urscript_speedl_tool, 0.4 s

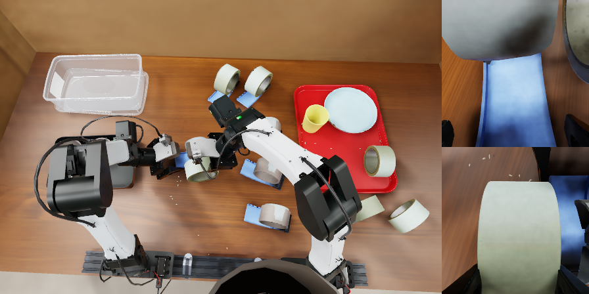R -36 792 287, -47 87 -12, -24 1 97, 48. L -146 880 334, 75 62 21, 24 3 -97, 79. Camera 908, 0 92 39, 100 0 0

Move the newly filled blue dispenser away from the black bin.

speedl(in_tool([0.000, 0.000, 0.000, 0.00, 0.00, 0.00]), a=5) # right
rq_move(245) # right
speedl(in_tool([0.000, 0.001, 0.001, -0.01, -0.01, 0.00]), a=5) # left
rq_move(51) # left
